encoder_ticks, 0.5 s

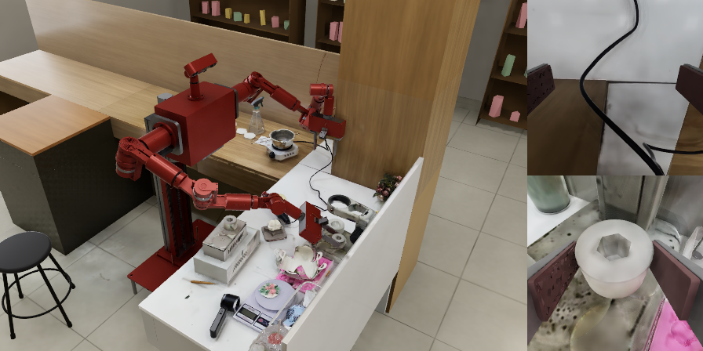R joints -21 96 16 -36 46 31 22, 688 -18 77, 70 41 -59, 50 -87 -1, 52. L joints -141 -65 122 -111 -62 133 33, 401 409 166, 0 -2 -100, -100 -3 0, 94. Camera 1216 -1296 1299, -46 68 -56, 83 56 0
1804,3140,2230,1638,2574,2398,2294,52,448,1311,3432,781,1343,3559,2419,94

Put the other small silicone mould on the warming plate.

1838,3078,2196,1585,2647,2405,2215,42,448,1311,3432,781,1343,3559,2419,94
